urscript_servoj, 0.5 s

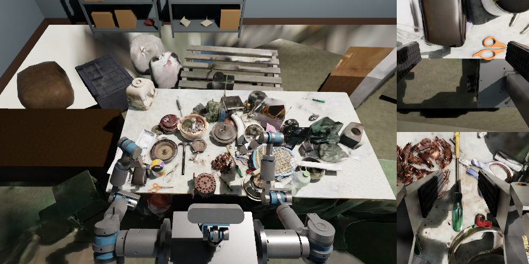R joints 145 -96 -85 -74 2 114 -18, 562 -212 119, 25 16 -96, 34 -94 -7, 42. L joints -123 -80 110 -116 -31 140 -37, 417 395 148, 1 0 -100, -1 -100 0, 93. Camera -113 42 1372, 56 1 -83, 1 -100 -1
servoj([2.5249, -1.6735, -1.4776, -1.2966, 0.0288, 1.9936, -0.3065]) # right
rq_move(139) # right
servoj([-2.1430, -1.3929, 1.9265, -2.0218, -0.5386, 2.4461, -0.6397]) # left
rq_move(1) # left

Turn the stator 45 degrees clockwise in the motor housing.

servoj([2.5340, -1.6710, -1.4759, -1.3139, 0.0288, 2.0153, -0.3075]) # right
rq_move(133) # right
servoj([-2.1529, -1.4244, 1.9598, -1.9997, -0.5368, 2.4332, -0.6843]) # left
